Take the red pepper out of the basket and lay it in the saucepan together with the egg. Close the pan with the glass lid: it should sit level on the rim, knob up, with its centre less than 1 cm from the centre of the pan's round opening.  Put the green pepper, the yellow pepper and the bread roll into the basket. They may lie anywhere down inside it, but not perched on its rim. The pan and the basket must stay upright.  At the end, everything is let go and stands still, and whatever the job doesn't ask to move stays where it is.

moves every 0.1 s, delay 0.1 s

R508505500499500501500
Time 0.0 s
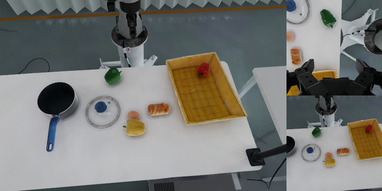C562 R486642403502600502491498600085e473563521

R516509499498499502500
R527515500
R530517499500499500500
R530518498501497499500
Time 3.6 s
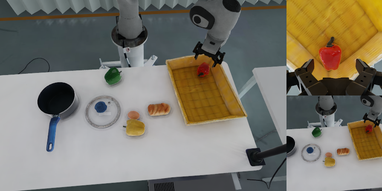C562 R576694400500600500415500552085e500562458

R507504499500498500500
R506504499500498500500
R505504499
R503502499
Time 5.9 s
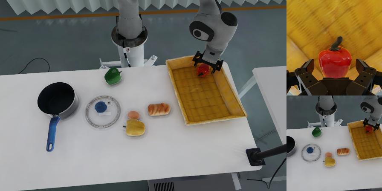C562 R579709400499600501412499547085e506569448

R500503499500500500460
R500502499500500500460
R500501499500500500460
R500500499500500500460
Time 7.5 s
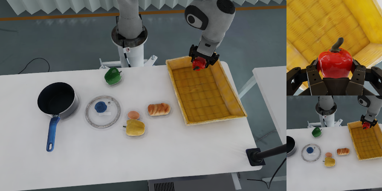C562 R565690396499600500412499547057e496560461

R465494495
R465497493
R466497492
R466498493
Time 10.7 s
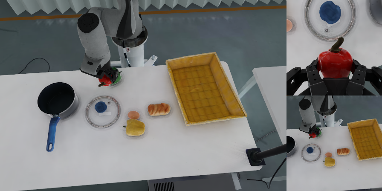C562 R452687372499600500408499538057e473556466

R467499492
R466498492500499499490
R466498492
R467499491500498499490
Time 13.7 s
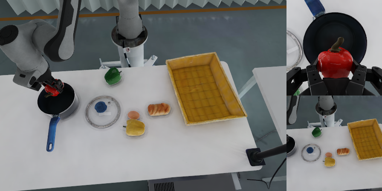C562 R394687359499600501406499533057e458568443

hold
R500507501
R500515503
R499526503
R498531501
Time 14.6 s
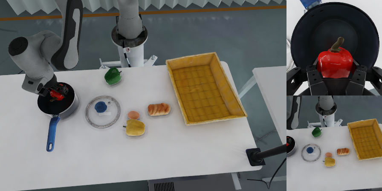C562 R394701360500600501406499533057e456573438

R499514499
R499512499
R499509499
R500508499
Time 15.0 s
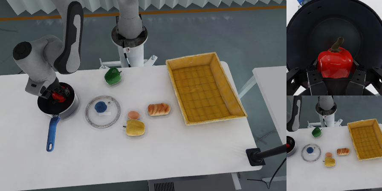C562 R394706360500600501406499533057e454575435

R500508499
R499507499
R499507499
R499507499
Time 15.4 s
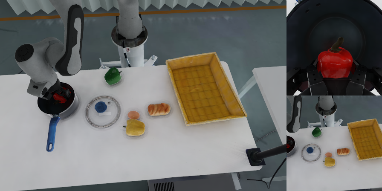C562 R394709360500600501406499533057e454576434

R500506499
R499505499
R499503500500499500514
R499503500500499500511
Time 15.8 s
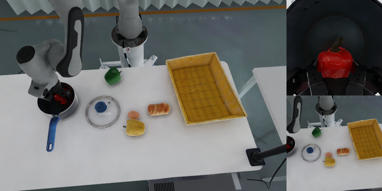C562 R395711360500600501405499532057e453577433

R499502499500500500511
hold
hold
hold
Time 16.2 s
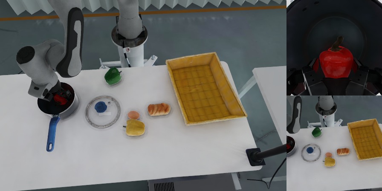C562 R394711360500600501405500532068e453577433

hold
R500490500
R500480500
R502463501
R504453502
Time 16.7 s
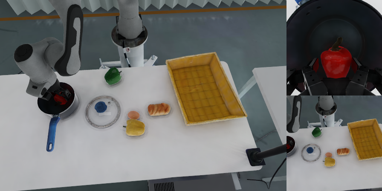C562 R394704359500600500405500532068e455574436

R514460499
R523472497
R531489495501499501500
R532494494501498501500
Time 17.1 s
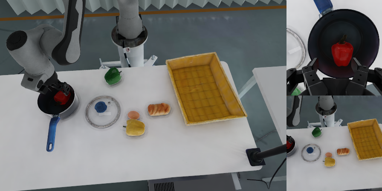C562 R401692358500600500405500532068e459568442

R532497494500498500500
R532499494500497500500
R532503494500497500500
R533505493500496501500
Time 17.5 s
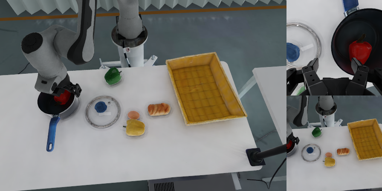C562 R416691354500600501404500528068e463567444

R532505493500496501500
R532505494500496500500
R532504494500495500500
R532504493500494500500
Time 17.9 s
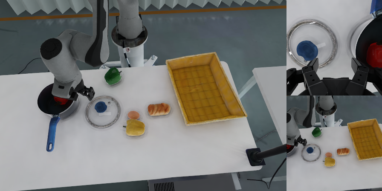C562 R430693351500600501402500521068e467566443

R532504493500493501500
R532504493500493501500
R531505493500494501500
R532506493500494500500
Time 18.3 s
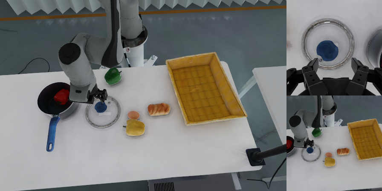C562 R442695348500600501401500512068e469566442

R531506492500493500500
R531506492500493500500
R531505492500493500500
R532505492500493501500
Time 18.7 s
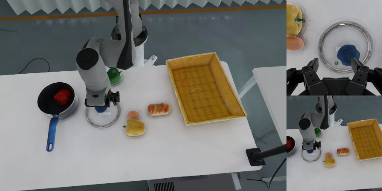C562 R458697344500600501400500500068e473568440

R531505492500493501500
R531506491500494501500
R527505492500494500500
R524504493500493500500
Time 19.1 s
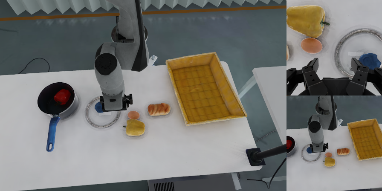C562 R470699341500600501400500492068e476569438

R519503495500493500500
R516503496500494500500
R513503497500494501500
R512502497500495501500
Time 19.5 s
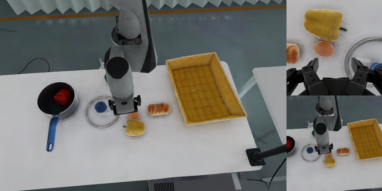C562 R479701339500600501402500481068e478571435

R509502497500496500500
R508502497500496500500
R505502498500496500500
R506501499500497500500
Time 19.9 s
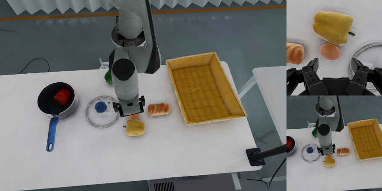C562 R482701337500600500403500475068e478571434

R506501499500497500500
R506501498
R506501498
R505501498
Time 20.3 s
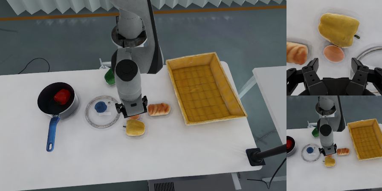C562 R485702337500600500404500473068e479572434

R502501500
R500501500
hold
hold
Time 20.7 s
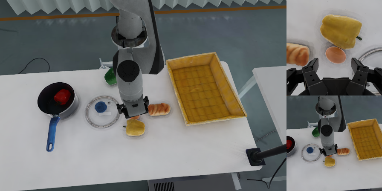C562 R486702337500600500404500473068e479572433

hold
R499506500500497501500
R499512500500495501500
R499516499500495500500
R500515499500495500500
R499511499500497500500
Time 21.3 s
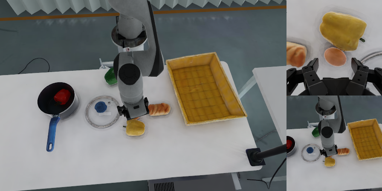C562 R485707337499600501406500466068e479574431

R500509499
R500508499
R500508499
R500507500
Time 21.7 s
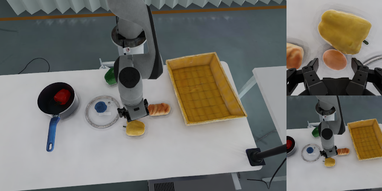C562 R485711337499600501406500466068e479576429

R500506500
R500505500
R500506500
R500505499
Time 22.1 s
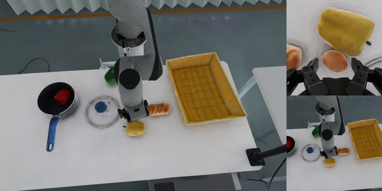C562 R485713337499600501406500466068e479577428

R500505499
R500502499499500500460
R500501500499500500460
R500501501500500500460
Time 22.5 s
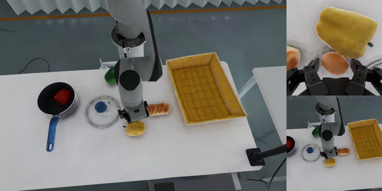C562 R485715336499600500406499466054e479578427

R500500501500500500460
R500501501500500500460
R500501501500500500460
R497491501500500500460
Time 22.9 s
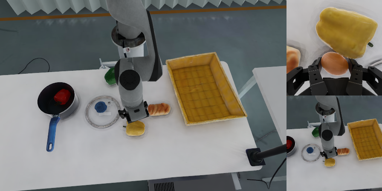C562 R485715336499600500406499466052e479577428

R495481501
R485472502
R477471504
R470480505
